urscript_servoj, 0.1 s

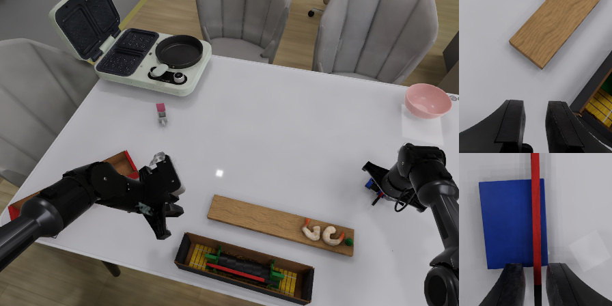R joints 1 128 -107 -9 60 39, 503 -313 28, 20 -13 -97, -55 -84 0, 14. L joints -8 87 -54 -35 46 69, 318 169 119, 28 -42 -86, -83 -56 0, 13. Camera 105 -3 695, 54 12 -83, 22 -97 0
servoj([0.0167, 2.2344, -1.8729, -0.1640, 1.0486, 0.6806]) # right
rq_move(211) # right
servoj([-0.1315, 1.5130, -0.9452, -0.6084, 0.7985, 1.2054]) # left
rq_move(214) # left

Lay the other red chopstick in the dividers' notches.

servoj([0.0123, 2.2561, -1.8833, -0.1412, 1.0636, 0.6660]) # right
rq_move(212) # right
rq_move(215) # left
